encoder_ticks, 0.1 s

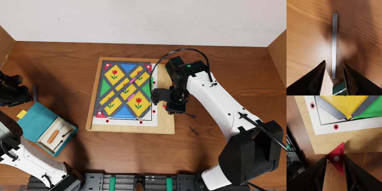R joints 22 101 83 -75 -7 -61, 285 -126 134, -9 10 -99, 98 -15 -10, 39. L joints 41 119 93 -55 5 21, 335 533 79, 17 7 -98, 36 -93 0, 38. Camera 48 -1 751, 43 -1 -90, 1 -100 2
2298,3195,2993,1195,1972,1357,39,2516,3401,3109,1421,2100,2282,38

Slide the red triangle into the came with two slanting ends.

2347,3214,3030,1166,1901,1092,29,2516,3401,3109,1421,2100,2282,38
